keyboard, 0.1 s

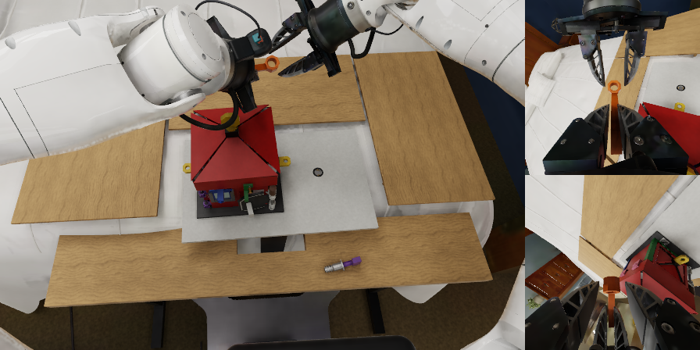R 31 458 466, -71 70 8, 41 50 -76, 40. L -23 444 429, 32 70 64, 41 50 -76, 12. Camera 735, 0 90 44, 100 0 0

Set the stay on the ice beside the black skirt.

R> a2 f2 L> x12
